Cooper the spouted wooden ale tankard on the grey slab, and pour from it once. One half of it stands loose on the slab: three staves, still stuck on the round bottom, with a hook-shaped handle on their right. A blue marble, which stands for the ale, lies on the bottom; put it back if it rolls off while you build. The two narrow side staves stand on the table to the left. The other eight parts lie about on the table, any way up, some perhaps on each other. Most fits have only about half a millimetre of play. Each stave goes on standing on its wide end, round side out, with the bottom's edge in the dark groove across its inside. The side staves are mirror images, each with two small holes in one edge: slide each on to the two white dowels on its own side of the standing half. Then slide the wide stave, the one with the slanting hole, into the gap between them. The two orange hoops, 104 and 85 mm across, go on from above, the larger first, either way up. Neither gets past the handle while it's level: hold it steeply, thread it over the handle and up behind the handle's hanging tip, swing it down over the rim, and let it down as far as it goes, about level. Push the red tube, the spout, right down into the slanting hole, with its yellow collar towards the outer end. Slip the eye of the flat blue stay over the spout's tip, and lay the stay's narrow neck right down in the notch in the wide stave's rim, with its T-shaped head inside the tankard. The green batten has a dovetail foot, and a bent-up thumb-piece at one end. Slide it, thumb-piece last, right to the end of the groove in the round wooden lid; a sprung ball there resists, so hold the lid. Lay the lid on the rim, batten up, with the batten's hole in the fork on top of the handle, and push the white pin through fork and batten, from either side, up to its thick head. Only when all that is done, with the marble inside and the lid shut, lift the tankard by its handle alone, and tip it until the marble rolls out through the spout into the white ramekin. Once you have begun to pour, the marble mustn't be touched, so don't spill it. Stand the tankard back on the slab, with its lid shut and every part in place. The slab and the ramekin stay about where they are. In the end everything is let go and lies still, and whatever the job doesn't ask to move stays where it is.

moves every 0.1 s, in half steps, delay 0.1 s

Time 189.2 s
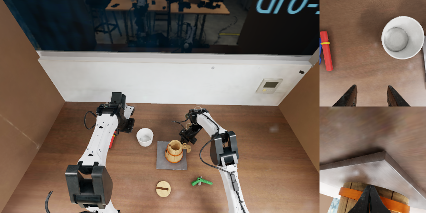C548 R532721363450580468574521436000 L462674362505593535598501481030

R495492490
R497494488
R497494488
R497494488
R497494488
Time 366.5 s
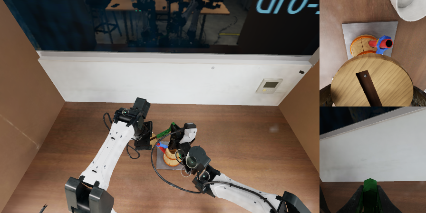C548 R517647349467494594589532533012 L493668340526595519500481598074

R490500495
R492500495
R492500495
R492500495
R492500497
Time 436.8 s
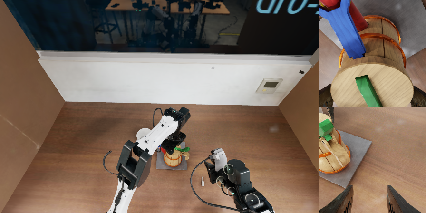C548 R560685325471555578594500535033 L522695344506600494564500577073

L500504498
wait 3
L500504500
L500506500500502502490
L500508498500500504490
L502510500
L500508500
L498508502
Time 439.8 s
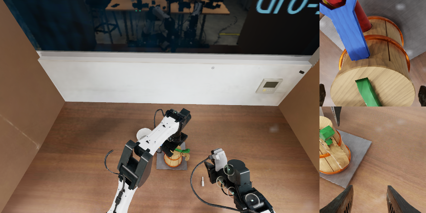C548 R560685325471555578594500535033 L522696343505600494564502576092

L498456502
L499436508
L503426516506500496500
L503448514506500496500
L503472514506500496500
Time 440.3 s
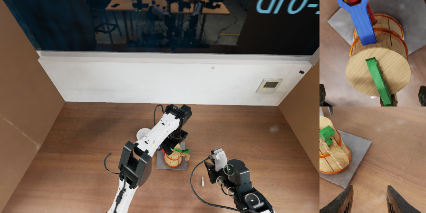C548 R560685325471555578594500535033 L521688343504600493564503576092

L501488510
L501490508
L501488508
L499488508
L499490506
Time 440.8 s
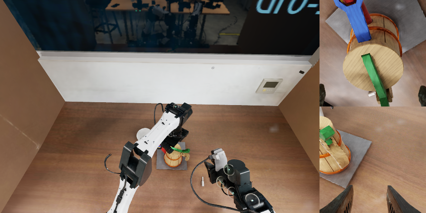C548 R560685325471555578594500535033 L522687343505600494564502576092

L498494502
L500500500
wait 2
R499514488492508501500 L470494499504506502500
R498528476486518499500 L440490497508512503500
R500536472482526500500 L417482493510518505500
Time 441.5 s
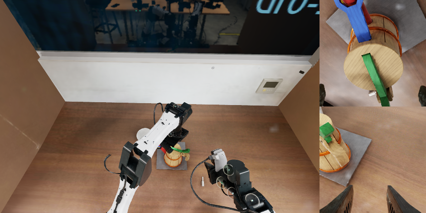C548 R559687324472558577594500535033 L520687343504600493565502576092

R506540473482534500500 L407462496516520505500
R512542473482540500500 L407458496520524504500
R514542473482540500500 L411468495519524506500
R516544475482542500500 L409476494517524509500
R516542475482542500500 L409482494517526509500
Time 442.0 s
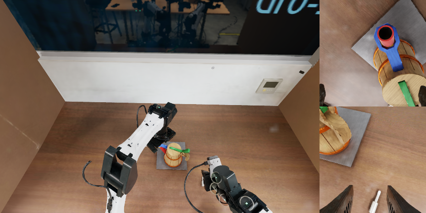C548 R557695317483569570598502521033 L503684343500600500573500569092

R514540475484542499500 L409482494517526509500
R512534475486542501500 L407482494517526509500
R508530475488542503500 L407486494517526511500
R506526477490542503500 L409490492515526511500
R504526480490540503500 L409496492515526511500
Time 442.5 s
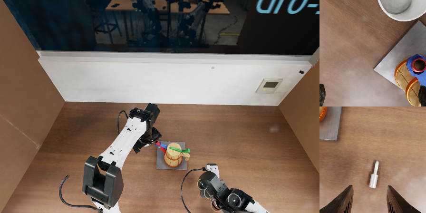C548 R558706309500581558600500501033 L485683342496599509580498560092

R502528478490540503500 L409500492515528511500
R502528476488538503500 L411500491515528511500
R501516488496530504500 L411504491513528511500
R500502500502520504500 L413508491513528511500
R500494504506512503500 L415510489513528511500
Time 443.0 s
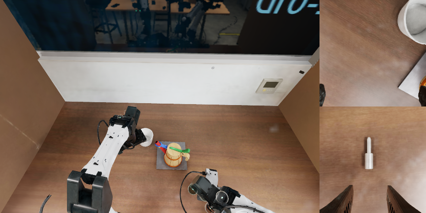C548 R559713304510587548598498482033 L466685343493598519587496549092

R501492506506506499500 L417512489513528511500
R500494504506504498500 L419514489513530511500
R500494504 L429514488511528511500
R502496504 L455510488507524507500
R504496504 L469508491506522503500
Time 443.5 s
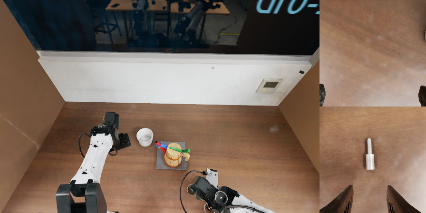C548 R558712304511586549598500478033 L448689342489596527592500539092

L471506494508520501500
L471506494508518501500
L479504494506516501500
L487502493506514499500
L490500495506512499500
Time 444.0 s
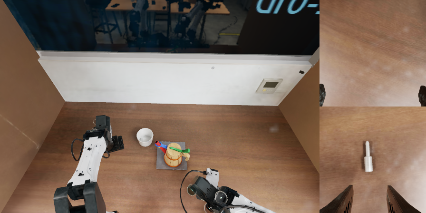C548 R559712305513586550597499477033 L440691342488595530595502532092

L492500495508510497500
L492500497508510497500
L494500495508510497500
L494498497508508497500
L500498496506508498500
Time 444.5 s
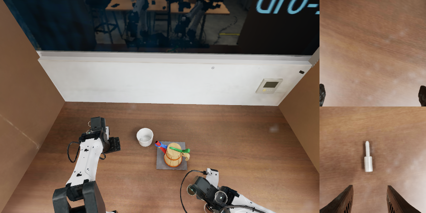C548 R559712305513586550597499477033 L436692342488594532596503528092

L506494496506506498500
L510494495506504498500
L510494495506504498500
L508494497506504498500
L508494497506504498500
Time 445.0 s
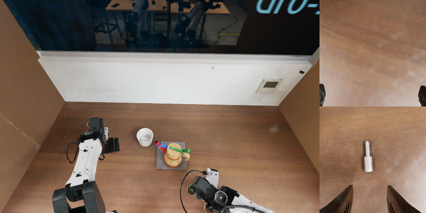C548 R559712305513586550597499477033 L436693342488594532596503526092

L508496497
L506498498
hold
hold
hold
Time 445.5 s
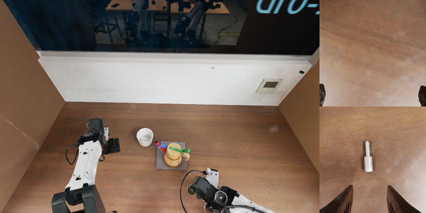C548 R559712305513586550597499477033 L437692341490593534597501525092

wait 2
R498510504498494502500
R499520510498490502500
R499530512498488500500
R512544505494488495500
R518548498491490493500
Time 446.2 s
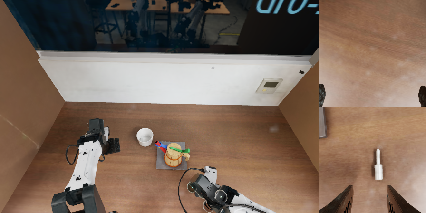C548 R556712308508584553598503481033 L437692341490593534597501525092

R518542497492492495500
R516538495494494495500
R515538493494496495500
R517538493494498497500
R518536495494498497500
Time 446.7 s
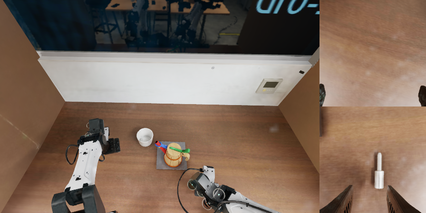C548 R557716310507585553599501485033 L437692341490593534597501525092

R518536495494498497500
R518538495494498497500
R517538493492500497500
R517538493492500497500
R515532491494500497500
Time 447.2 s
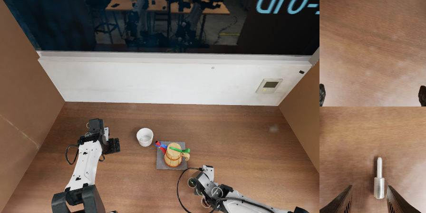C548 R557720312507585553599501485033 L437692341490593534597501525092

R517530489494500497500
R517532491494500499500
R517530491
R517526487494500497500
R515520485494500499500
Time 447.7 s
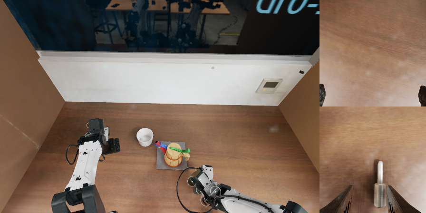C548 R557722313507585552599501485033 L437692341490593534597501525092

R515518485
R515518485
R515518485
R509512489
R504506496
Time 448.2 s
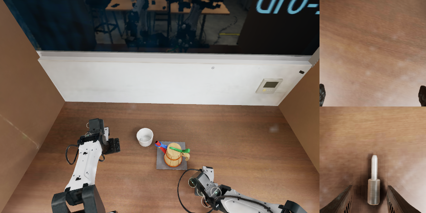C548 R559724312508586551599500485033 L437692341490593534597501525092

R504504498
R504504496
R504504496
R504504496
R502504496
R502504496
R502504496
R502504496
R502502496
R502502496
R502502496498498498467
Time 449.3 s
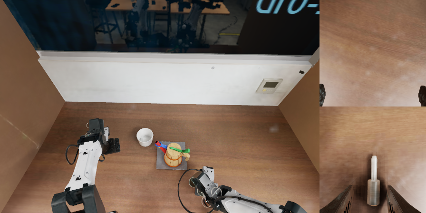C548 R559724312507586551599501485033 L437692341490593534597501525092

R502502496498498498467
R502502498500500498490
R502502498500500498490
R504502498500500498490
R504502500
R504502498
R498474500500502500490
R492446503
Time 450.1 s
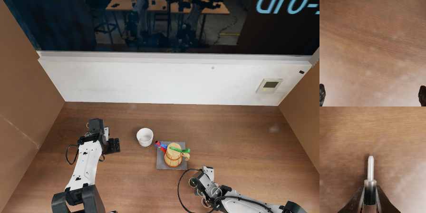C548 R559724311507586550599500485011 L437692341490593534597501525092

R452418520505510516490
R398390553519518535490
R399400561525518538490
R398404555521524540490
R398404547517526539490
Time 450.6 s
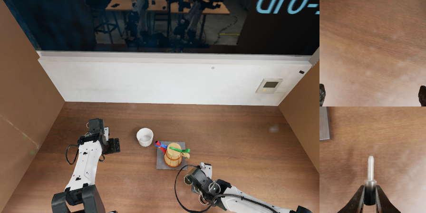C548 R553714311506587548598503481011 L437692341490593534597501525092

R372384559522530546490
R402404550519526539490
R408406548517528539490
R420416551517526533490
R417414561519524535490
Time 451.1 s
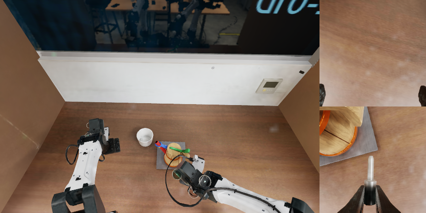C548 R536702317498586551593520470011 L437692341490593534597501525092

R446434555518518527490
R468452545516512519490
R479460542513510515490
R482462544513508513490
R482462546513506513490
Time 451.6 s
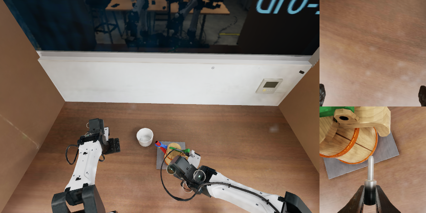C548 R531699321496584553589527464011 L437692341490593534597501525092

R480462544513504513490
R479460538513502513490
R477460532511502511490
R476460528511500511490
R474460526511500511490
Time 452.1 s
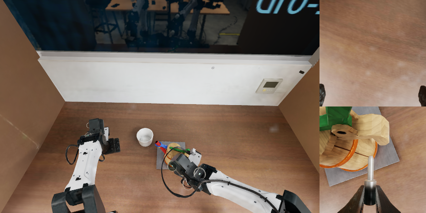C548 R532699324496584554588529462011 L437692341490593534597501525092

R474460526511500511490
R474460526511500513490
R480466524509500511490
R489478513506500505490
R495488506
R496492502
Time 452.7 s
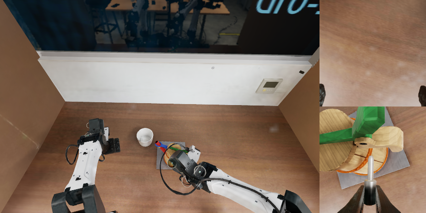C548 R529695327493581558587534463011 L437692341490593534597501525092

R496494502
R498494502
R498496500
hold
hold
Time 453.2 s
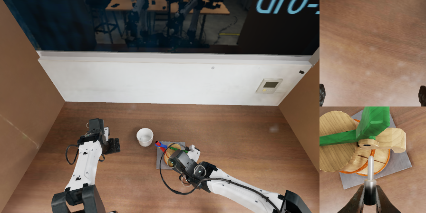C548 R529695327492581558587534464011 L437692341490593534597501525092

R502496504
R501494510
R499494512
R501496512
R503502508
R502506504
R502508502
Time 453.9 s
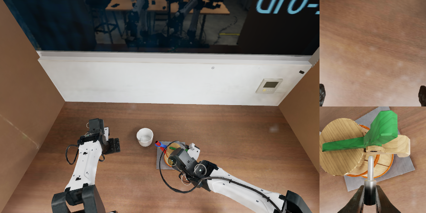C548 R528693329491580559586536465011 L437692341490593534597501525092

R502508502
R502508502
R502508502
R502506500
hold
hold
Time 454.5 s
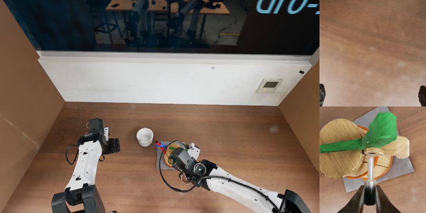C548 R528693329492580559587535464011 L437692341490593534597501525092

hold
R500504502
R502504506
R502504504
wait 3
R502502502
R504502506
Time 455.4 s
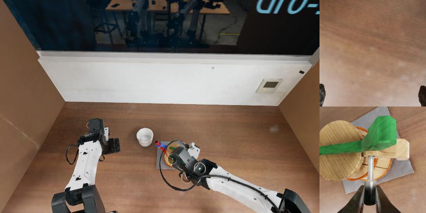C548 R529694330492581559587535464011 L437692341490593534597501525092

R505502508
R505502508
R503502508
R505502510
R505502510
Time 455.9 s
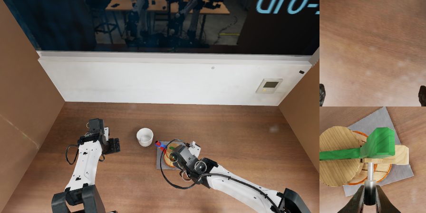C548 R530694332492580559586535464011 L437692341490593534597501525092

R505502510
R502502506
R500502504
hold
hold
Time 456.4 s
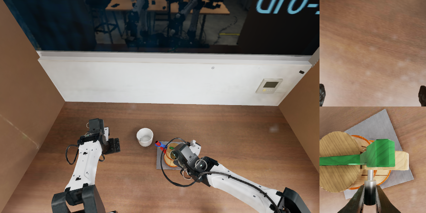C548 R530694333492580559587535464011 L437692341490593534597501525092

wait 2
R502502504
R502502506
R505502508
R505502510
R505502510
R505502508
R502502504
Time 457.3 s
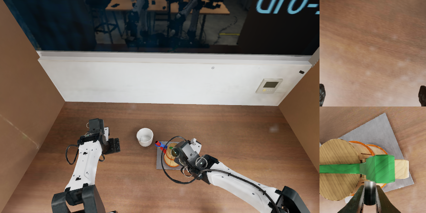C548 R531694335492581559586535464011 L437692341490593534597501525092

hold
hold
hold
R500502502498500500516 L470500501
R500502500498500500516 L440500501
R500502500500500500512 L448500502
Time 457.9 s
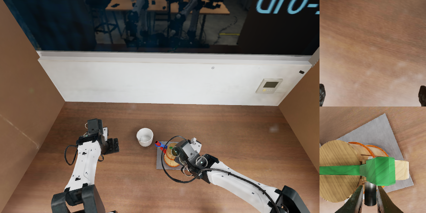C548 R531694336492581558587534464019 L434692341489593534596501527092

R498496498 L447498510500508500500
R500496498 L437496515502508500500
R500496498 L451496516502508500500
R501478484 L477498514500510500500
R504460472 L497496516502510500500
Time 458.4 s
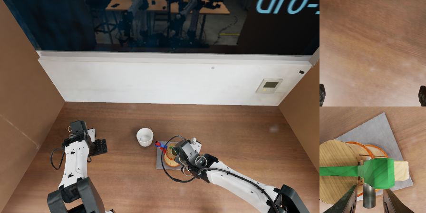C548 R531695336492581558587534464025 L421692339488594533595501530092

R505446459508502497500 L501496516502510500500
R500434456516504495500 L501496516502508500500
R502446454527510484500 L501496514502506500500
R506458455534514477500 L501498512
R511470463542518472500 L499498508
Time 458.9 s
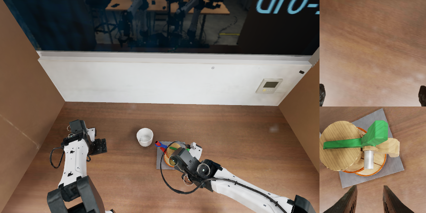C548 R530688325496580560590528468025 L421692340489593534596501527092

R520476470546522470500 L499500506
R529492484547524468500 L500500502
R534508493547524464500
R537528507547522462507
R539540515547520460507
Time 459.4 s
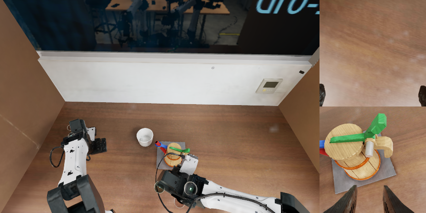C548 R529686319511565575593520469025 L421692341490593535597501526092

R538548527547516462500
R537544529543512466500
R536532523536510469500
R536524519528508470500
R530520518524506474500
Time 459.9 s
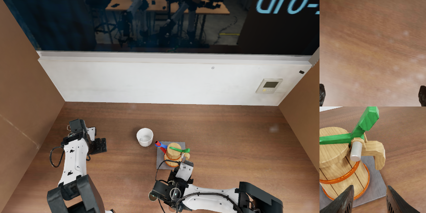C548 R531697324528541587593510465032 L421692341490593535597501526092

R532520517520506474500
R533518513516506475500
R533516509512504475500
R531516507512504477500
R531516505510504477500
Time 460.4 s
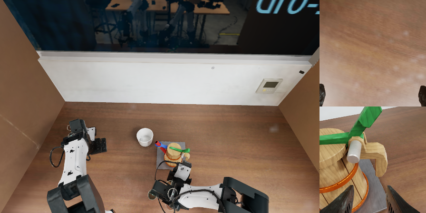C548 R532701328532530590593508464032 L421692341490593535597501526092

R530518503510504477500
R528516504508504479500
R528510500506504479500
R528506498504504482500
R526502496505502486500
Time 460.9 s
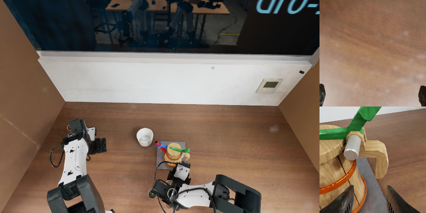C548 R533704329534525590593505463032 L421692341490593535597501526092

R526504496503502488500
R526504496503502486500
R524502496503504488500
R518500497503502492500
R512500497
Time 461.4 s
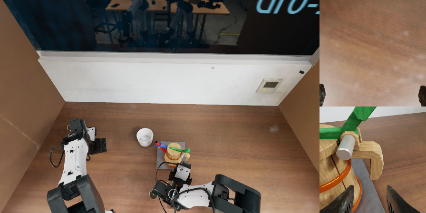C548 R535704329536523591593501463032 L421692341490593535597501526092

R508502497
hold
hold
hold
hold
